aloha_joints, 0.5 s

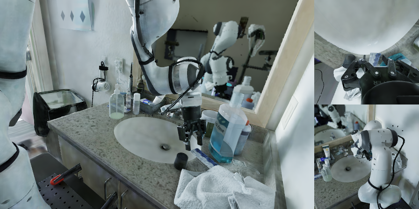R joints -35 19 14 -123 -38 134 118, 490 -267 29, -16 -34 -93, 92 -39 -1, 66. Camera -35 -369 403, 80 45 -39, 53 -84 11
[-0.610, 0.328, 0.236, -2.150, -0.665, 2.333, 2.063, 0.75]

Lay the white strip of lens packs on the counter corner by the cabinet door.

[-0.608, 0.368, 0.215, -2.133, -0.706, 2.369, 2.094, 0.76]
